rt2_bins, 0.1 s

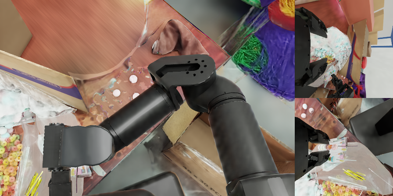R 297 55 34, 10 -4 -99, 32 95 0, 26. L 273 439 269, 75 -33 -58, -40 -92 0, 82. Camera 147 -47 863, 26 -19 -95, -35 -93 9

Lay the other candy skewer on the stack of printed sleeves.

0 128 128 128 129 129 128 132 128 128 128 128 128 128 0
